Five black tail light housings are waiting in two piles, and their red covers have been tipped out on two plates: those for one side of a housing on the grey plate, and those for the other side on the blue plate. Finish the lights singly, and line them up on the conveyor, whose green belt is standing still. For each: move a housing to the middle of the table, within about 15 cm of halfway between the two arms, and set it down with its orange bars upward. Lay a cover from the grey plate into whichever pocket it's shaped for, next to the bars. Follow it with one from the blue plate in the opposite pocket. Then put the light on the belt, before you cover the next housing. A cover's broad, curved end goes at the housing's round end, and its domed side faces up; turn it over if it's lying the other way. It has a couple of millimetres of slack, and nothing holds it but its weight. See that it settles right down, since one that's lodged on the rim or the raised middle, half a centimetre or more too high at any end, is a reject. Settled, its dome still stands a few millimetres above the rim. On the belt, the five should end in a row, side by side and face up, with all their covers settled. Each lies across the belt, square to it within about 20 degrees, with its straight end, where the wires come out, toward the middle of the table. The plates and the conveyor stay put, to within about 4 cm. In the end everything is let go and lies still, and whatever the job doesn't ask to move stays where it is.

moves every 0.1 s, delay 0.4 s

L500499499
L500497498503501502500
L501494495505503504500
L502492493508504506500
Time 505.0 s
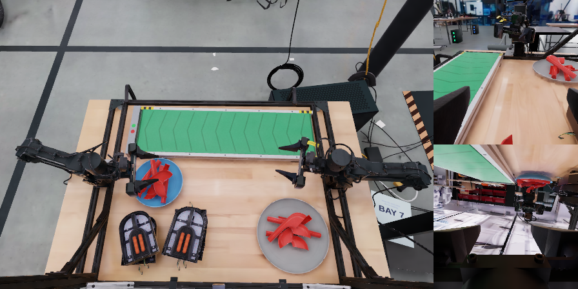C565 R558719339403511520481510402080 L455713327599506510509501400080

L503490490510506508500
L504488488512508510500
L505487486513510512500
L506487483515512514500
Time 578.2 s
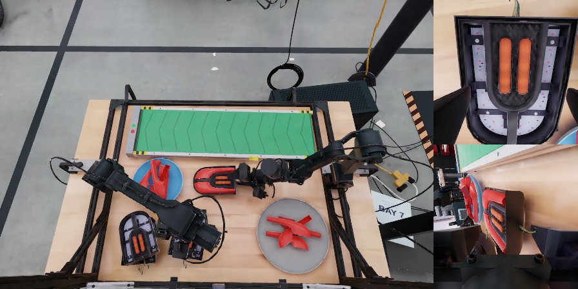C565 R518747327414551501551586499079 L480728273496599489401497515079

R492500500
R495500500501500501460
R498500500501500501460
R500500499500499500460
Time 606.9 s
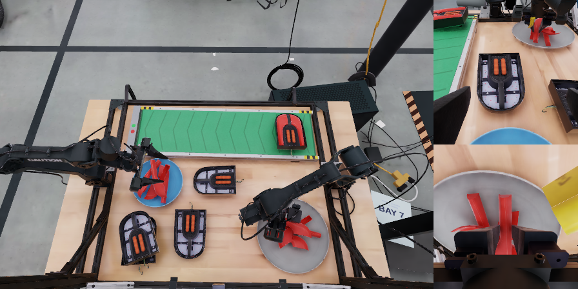C565 R563748289535593485528505596018 L461712325592538491491499400079

R501483500
R500494500
hold
hold
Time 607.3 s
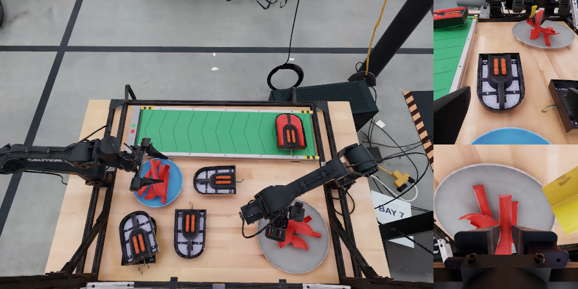C565 R563739289535593485529505596018 L461712325592538491491499400079

hold
hold
R498498502501505500500
R495495503501509500500
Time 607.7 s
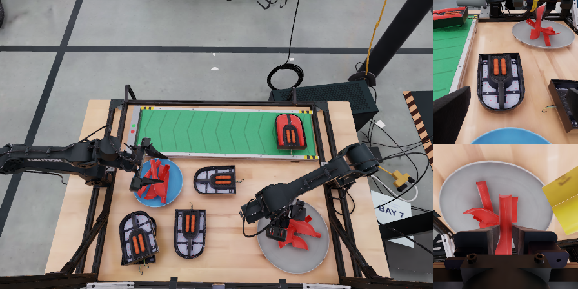C565 R563737289535593485529505596018 L461712325592538491491499400079

R490494505502514500500
R487494505503517500500
R486496506503519500500
R487497506503519500500
R487498507503519500500
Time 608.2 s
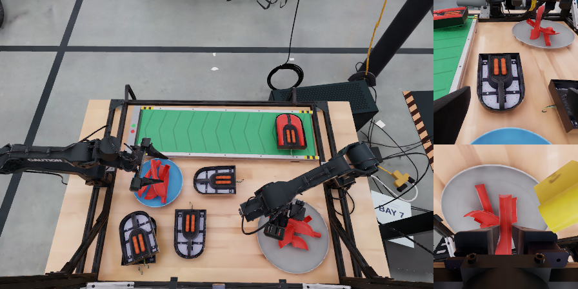C565 R561736290533593483538503592018 L461712325592538491491499400079

R486497506503519500500
R486498506503519500500
R486498507503519500500
R486498507503519501500
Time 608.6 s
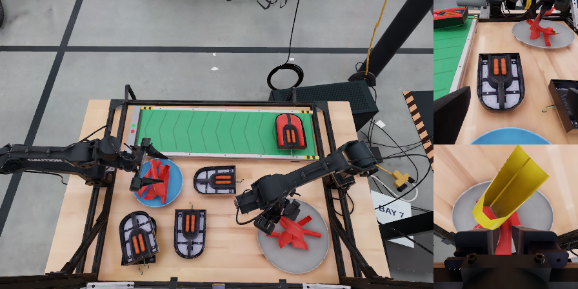C565 R556734292528594480561499579018 L461712325592538491491499400079

R486498506503519501500
R486499506504520500500
R486498506503519500500
R486499507503519500500
